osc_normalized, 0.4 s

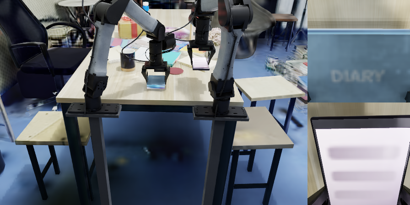R 237 -186 125, 2 -1 -100, 0 -100 1, 72. L 229 10 26, 0 -2 -100, -2 -100 2, 81. Camera -930 -32 580, 87 4 -50, 5 -100 0

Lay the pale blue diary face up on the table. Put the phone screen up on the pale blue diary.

[-0.001, -0.003, 0.002, -0.009, -0.001, -0.004, -0.18, -0.004, -0.001, -0.003, -0.004, 0.005, 0.004, -0.34]
